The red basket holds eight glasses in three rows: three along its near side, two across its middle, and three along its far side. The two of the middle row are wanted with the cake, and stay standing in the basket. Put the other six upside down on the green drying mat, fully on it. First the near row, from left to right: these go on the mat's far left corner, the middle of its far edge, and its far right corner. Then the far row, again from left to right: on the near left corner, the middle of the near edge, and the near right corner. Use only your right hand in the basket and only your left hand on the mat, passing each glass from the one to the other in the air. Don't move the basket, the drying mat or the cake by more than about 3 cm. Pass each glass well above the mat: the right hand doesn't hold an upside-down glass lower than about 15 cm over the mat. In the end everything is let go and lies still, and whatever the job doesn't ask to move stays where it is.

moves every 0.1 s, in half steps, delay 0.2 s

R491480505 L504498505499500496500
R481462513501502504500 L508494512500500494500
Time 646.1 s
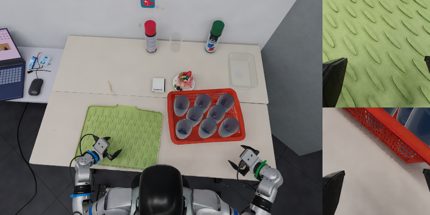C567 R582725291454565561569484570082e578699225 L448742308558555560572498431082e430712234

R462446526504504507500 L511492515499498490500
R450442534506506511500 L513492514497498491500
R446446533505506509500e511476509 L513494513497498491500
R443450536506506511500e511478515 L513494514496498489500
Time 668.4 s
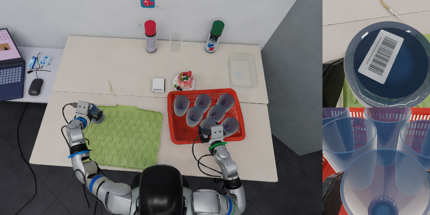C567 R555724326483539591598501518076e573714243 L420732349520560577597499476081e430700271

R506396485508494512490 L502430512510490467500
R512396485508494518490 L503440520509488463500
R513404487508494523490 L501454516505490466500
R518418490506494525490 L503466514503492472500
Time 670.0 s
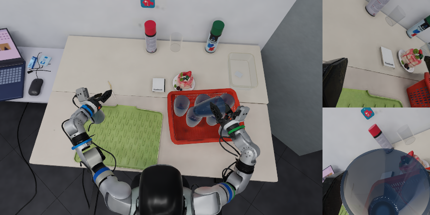C567 R556689339458505591572563530076e573709261 L442706360545529584571431486081e436695282

R452512544497502528490 L561484507500508470500
R446508541497498528490 L566484507501510472500
R446508541497500528490 L561482507501508472500
R441506543496500531490 L566478507500508470500
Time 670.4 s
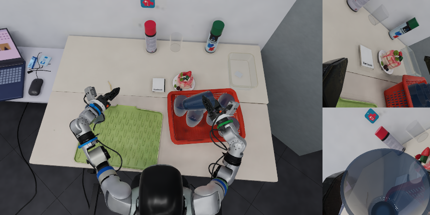C567 R548692346459499591560575527076e565714267 L452705361552522582558420485081e440699284

R445504538498500526490 L557478506502508474500
R441504537496500527490 L561476505503508472500
R433502540496500531490 L565476505502508468500
R440498529496498527490 L561480505501510472500
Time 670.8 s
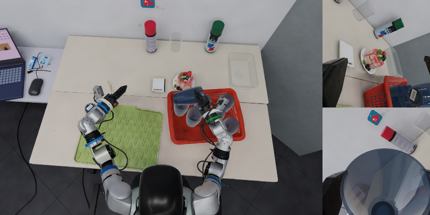C567 R540694353461495592546586524076e557717272 L461704362557515581545412485081e445702286

R440498529494500527490 L556476504501508472500
R434494529495500529490 L563476504500508468500
R434492523498498524490 L559480501501508472500
R445492519496498520490 L547474501502506476500
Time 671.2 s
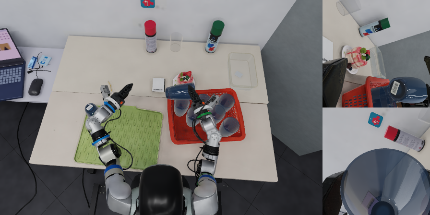C567 R532696359465492593530594519076e548718275 L470702363561506579528405485081e450704287

R447488518498498520490 L545474502504506480500
R440486516499496522490 L552476499501506478500
R449486513499498517490 L542476500502504482500
R455484509502498512490 L535474499503504484500
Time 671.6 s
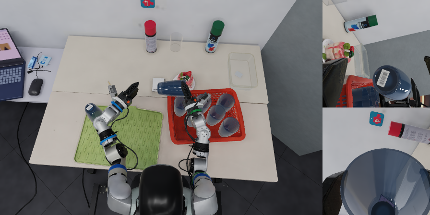C567 R524697363468491594515598514076e540718277 L478701364563498577514402486081e456706288

R456480507503496509490 L531480498502506489500
R459480503504496507490 L531480498502506489500
R459478503504494507490 L530482496503506490500
R456478502504494507490 L532484495503506490500
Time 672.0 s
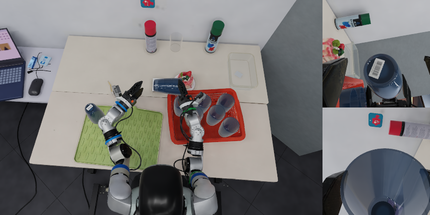C567 R521697365471491595507599511076e536717278 L482699364563493577506401487081e460707288

R456478502504494507490 L530482496503506490500
R462478500506494504490 L527484497504504492500
R468478498507494502490 L522484497502504495500
R472476497508494499490 L518484496504504499500
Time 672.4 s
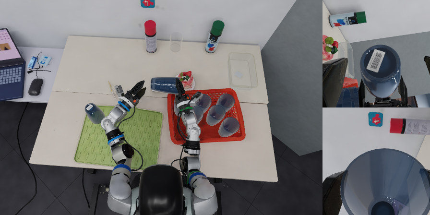C567 R518697366472491596501600509076e533717278 L485699364563490577501401487081e462708288

R471476495508492497490 L516486497504504499500
R472476497508492497490 L518486496506506498500
R471476495508492497490 L518486496506506498500
R478484497506494498490 L518488496504506501500
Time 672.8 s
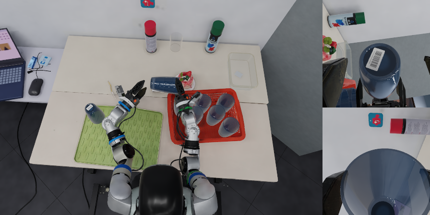C567 R517697366473491596500600510076e533716278 L485698364563489577499401487081e462708288

R486490496 L515492495
R493492498 L509494497
R496496499 L504496499
R497496499
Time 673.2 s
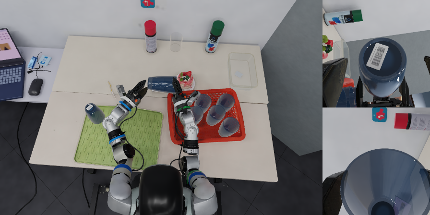C567 R514695366470489595501599512076e532716279 L487697364564488576499401486081e463708288

hold
hold
hold
hold
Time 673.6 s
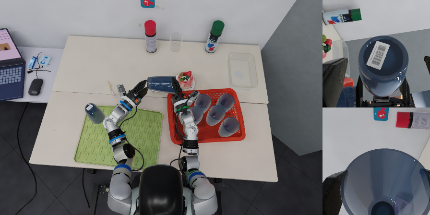C567 R514695366469488594501599513076e532716279 L487697364565488575499401485081e463708288

hold
L522500509
L544502519
L553504520
L548508517
L529506511
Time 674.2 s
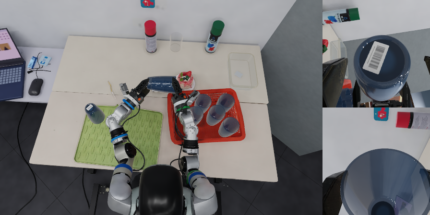C567 R514694366469488594501599513076e532716279 L492696366565487575498401484081e464707289

L517504507
L508504504
L506502500
L504504501498500501467
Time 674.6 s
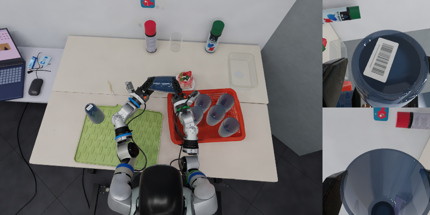C567 R514695366469488594501599513076e532716279 L496696367564487576498401485081e467706290

L502502499500500500467
L500502500500500500479
L502502499498500501486
L502502499498500501486
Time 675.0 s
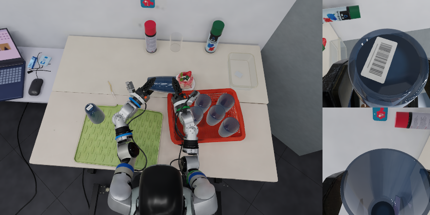C567 R514695366469489595501599512076e532716279 L497696368564487575498401485063e467706290

L500502500500498500486
R500498500500500500514
R500498500500500500507
R500498500500500500506
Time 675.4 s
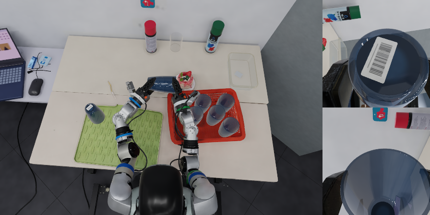C567 R514695366470489595501599512076e532716279 L497696368564488576499401485063e467706290

hold
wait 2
R524502496501500496500 L482506496503502509490
R545504491501498491500 L466512493506504519490
R564508478502494476500 L461522486510508530490
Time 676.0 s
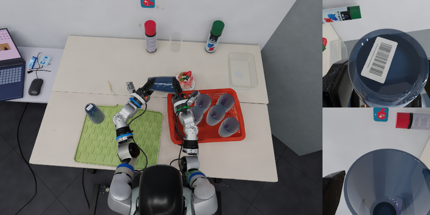C567 R514695366469489595502599513081e533716278 L497697367564488576499401485063e467706289

R572512469502492468500 L468532481510510537490
R545514476500494475500 L484516484508510525490
R542514473500492475500 L484514484510508524490
R551516470500492468500 L479516482512508528490
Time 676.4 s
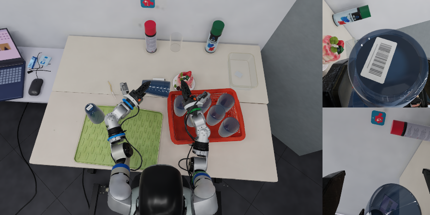C567 R525695362466491594516598515081e542717277 L490701365568495573515403480063e460705289

R566522463501492460500 L470520479515510537490
R563522462501490460500 L470518479517512538490
R566520458503492459500 L468520479517510538490
R568518458503492459500 L468520479517510538490
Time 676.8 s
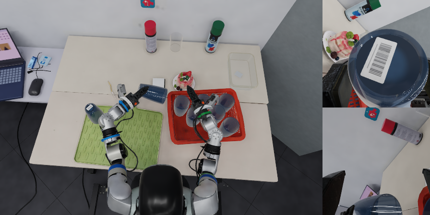C567 R534698357460499592536592517081e552717274 L486705362572504569532409473063e455705288

R567518456501492460500 L468516479517510538490
R571518455500494458500 L464514481518510540490
R572520452500496458500 L464516481517510538490
R574518451500496458500 L462514481517510538490
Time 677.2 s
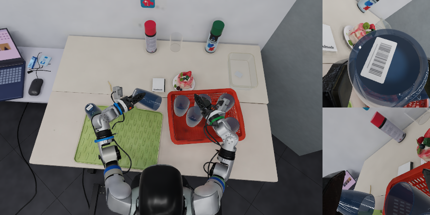C567 R544701349454509588557579522081e564714269 L481710358575517564550422463063e449704286

R576514451500496458500 L462514481517510538490
R578512450500496458500 L460512482518510540490
R578510450500498458500 L459512484518510540490
R576508451500498458500 L459512484517510538490
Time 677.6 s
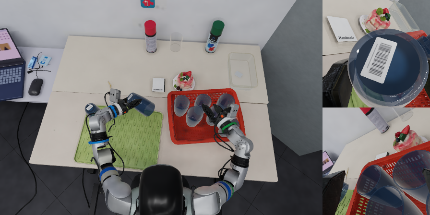C567 R554705340453521586575561526081e573708262 L475714354574530561564439453063e443703283

R576502451500498458500 L457512485517510538490
R579496452502500455500 L455510486517510538490
R579498452500500456500 L456510488517510538490
R579498452502498455500 L453508486517510538490
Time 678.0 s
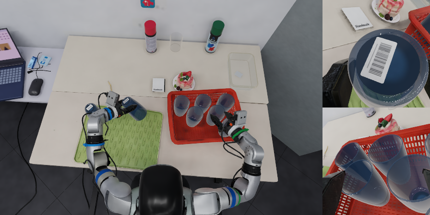C567 R564708331455535582586541529081e580702253 L468719350570543558572460443063e438702280

R572502458503498459500 L454506490516508535490
R564508465503500465500 L461502492514508529490
R555504475502502470500 L465498497513504525490
R545498483502504476500 L472496499510502518490
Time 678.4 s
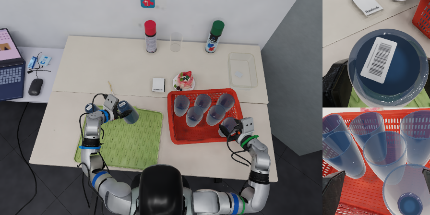C567 R574712322461548579592521533081e583696245 L462722346564553556573479435063e434701277

R539496489504504480500 L475494500509500514490
R537500490503504484500 L475492502510500509490
R535502490504504486500 L475490502509498508490
R533500491502504487500 L478490503509498508490
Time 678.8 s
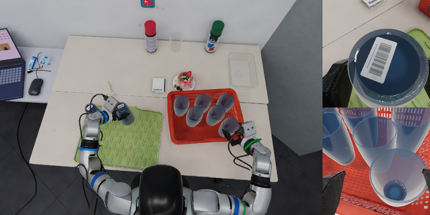C567 R578715319465553577593510535081e583695241 L460724345560558555572489432063e433700275

R533500491502506489500 L479488505507498508490
R533500491502506489500 L477488506507498508490
R533498491502506489500 L477488506506496506490
R532498493502506489500 L477486506508496506490
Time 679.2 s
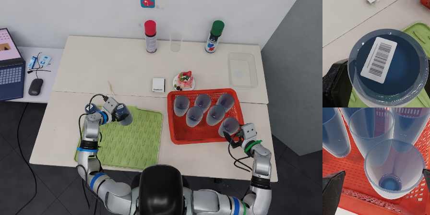C567 R580717317467555576593506536081e583695240 L459724344559560554571494430063e432700275

R528494495501506491500 L481486506508496504490
R525490498502506493500 L481486506507496502490
R523490499502506495500 L484486508504494501490
R523490499502508495500 L484486508504494501490
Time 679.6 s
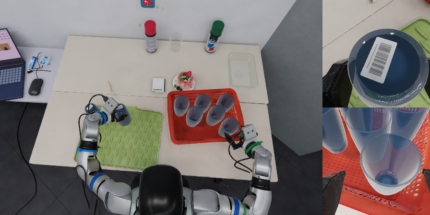C567 R581719316468556576593503537081e583695239 L458725344558561554571496429063e431700274

R523490499502508495500 L485488507504494499490
R523490499502508495500 L489490506
R519492500501506497500 L492494503
R515494499
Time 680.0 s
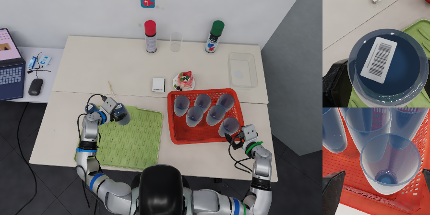C567 R582718316469556577593503536081e583695239 L456723345557560556572497430063e431699274

R508498499
R504498499
hold
hold
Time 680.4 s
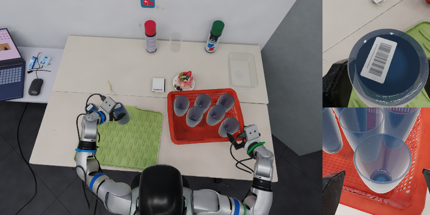C567 R584717316471556578594502534081e583694239 L456723345556560557572498431063e431699274

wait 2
R498508505 L502510499
R496516512 L504520501
R489528523 L504526501
R488534527 L504524501
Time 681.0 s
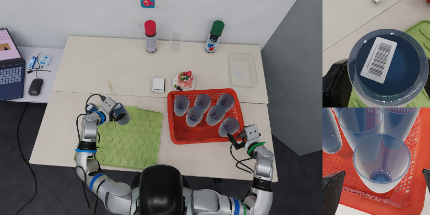C567 R584718316471556578594501534081e583694239 L456724345556560557572498431063e431700274

R490530520 L503518501
R491524518 L503514501
R489520518 L504512501
R488518521 L504514499
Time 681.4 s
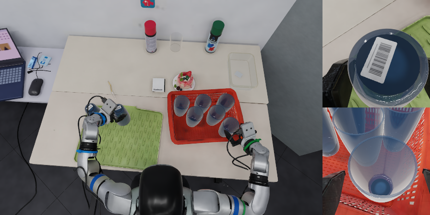C567 R582722320471556578594501534081e583696242 L456727345556560557573498431063e431701273

R492516513 L504510501
R493512511 L504510501
R492506513 L504510501
R491504516 L506510500
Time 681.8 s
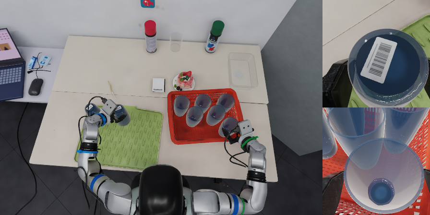C567 R581724323471556577594501534081e582698245 L455728345556559558573498431063e432702273

R491506511 L504510499
R492508509 L506510498
R492508509 L506508498
R494506506 L506508498
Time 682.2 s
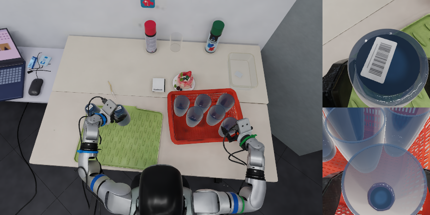C567 R580724325471556578594501534081e582698247 L455729345556559558573498431063e432702273

R495504504 L506506498
R495502504 L506506498
R495502504 L504504499
R494500502 L504502499
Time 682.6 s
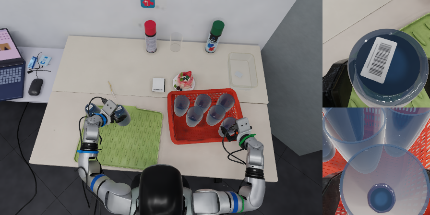C567 R580725326471556577594501534081e582698247 L456730345556559558573498431063e432703273

R494500502 L504502499
R494500502
R494500502
hold
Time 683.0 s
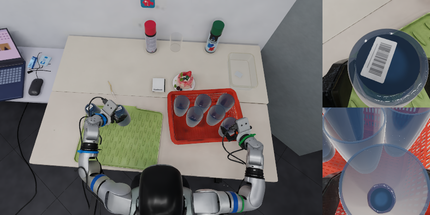C567 R580726326471556577594502534081e582699248 L456730345556560557573498431063e432703273

hold
hold
hold
R500500500500500500479 L500502500500500500519
R500500500500500500479 L500502500500500500519
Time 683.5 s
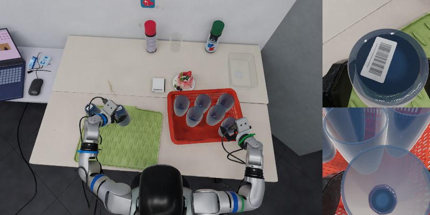C567 R579726326471556577594502534081e582699248 L456730345556560558573498431063e432703273

R500500500500500500485 L498500501500500500515
R500500500500500500485 L496498501
R500500500500500500485 L496498501
L496498501
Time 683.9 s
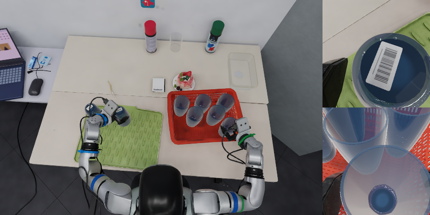C567 R579726326471556577594502534076e582698248 L457730345557560557572497431081e432703273

L496498501
R502474499503498501490 L491480499499498498500
R503450497 L488462496499496492500
R511424494508498512490 L496452506497492484500
R514412491513496521490 L513450519498490475500
R519420487515496525490 L517460524495488474500
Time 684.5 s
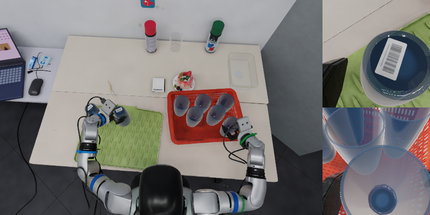C567 R580721326471556578594501534076e582697248 L454727345556560558574496432081e431701273

R525416487518496528490 L520470527492486469500
R526416485520494533490 L521468531491486467500
R523430488518496528490 L517474526493490473500
R526434489517498532490 L518476523493488473500
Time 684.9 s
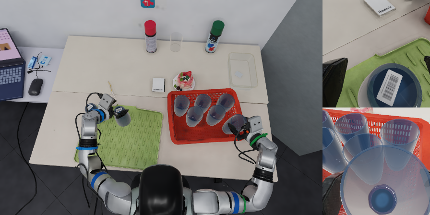C567 R583708324461545580592512538076e583693247 L457720349560552561577484438081e433700277

R526432489517498537490 L526472527492486469500
R528436495517502543490 L536466530489486461500
R524450496511504545490 L533466529488486460500
R509472508503504547490 L533470523488486460500
